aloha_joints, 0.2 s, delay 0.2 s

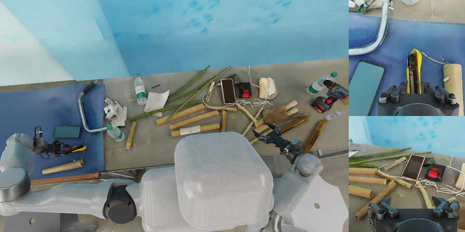R joints 84 -75 -86 115 5 -28 -78, 298 -452 142, 77 31 -56, 37 -93 -2, 89. L joints 111 11 -32 -59 -37 -35 57, 289 638 41, 7 -37 -93, -98 -18 0, 30. Camera 26 40 1198, 34 -2 -94, -9 -100 -1
[1.937, 0.185, -0.558, -1.031, -0.638, -0.608, 0.998, 0.34, 1.462, -1.304, -1.497, 2.010, 0.087, -0.497, -1.367, 1.00]

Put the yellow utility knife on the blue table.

[2.145, 0.229, -0.648, -0.988, -0.687, -0.649, 0.920, 0.00, 1.462, -1.304, -1.497, 2.010, 0.087, -0.497, -1.367, 1.00]
